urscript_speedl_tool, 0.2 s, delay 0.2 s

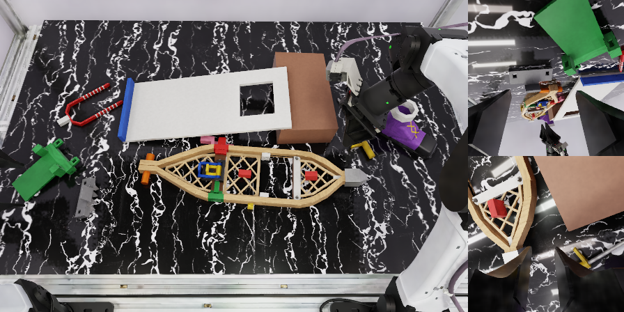R 252 635 370, -56 83 -2, 39 28 88, 26. L -417 629 248, 25 94 22, -18 -17 97, 75. Camera 724, 1 89 45, 100 -1 0

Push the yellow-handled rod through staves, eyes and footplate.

speedl(in_tool([0.011, 0.140, 0.072, -0.66, -0.21, 0.86]), a=5) # right
rq_move(179) # right
speedl(in_tool([-0.004, -0.003, -0.003, -0.30, -0.25, 1.18]), a=5) # left
rq_move(32) # left
